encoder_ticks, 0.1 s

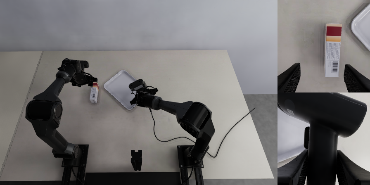R joints 51 107 -63 -39 41 52, 323 -55 98, 52 0 -86, 39 -89 24, 36. L joints -5 103 -75 0 60 -5, 365 275 144, 15 0 -99, -1 -100 0, 61. Camera -116 -29 956, 47 0 -88, 0 -100 0
2632,3264,1327,1603,2517,2641,36,1993,3217,1199,2049,2731,1996,61

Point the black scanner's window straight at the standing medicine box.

2530,3179,1425,1662,2406,2510,25,1970,3258,1164,2036,2712,2040,58
